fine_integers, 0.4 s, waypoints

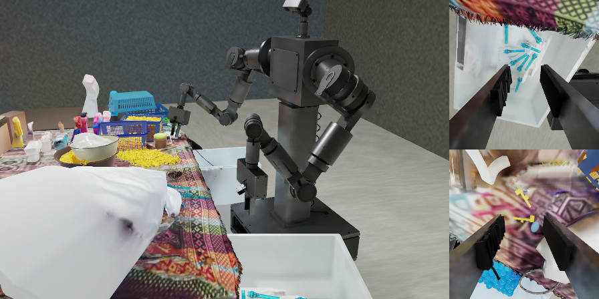R 425 -656 51, 29 12 -95, 39 -92 0, 41. L 422 526 128, 2 -2 -100, 1 -100 2, 31. Camera 935 1679 815, -32 -88 -34, -94 34 0
42465,-65606,5091,-29802,-6023,-4786,4061,42241,52607,12806,31169,92,288,3149

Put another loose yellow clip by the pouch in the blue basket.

43411,-65113,1782,-29788,-6044,-4736,3974,42247,52605,12813,31168,92,292,3067
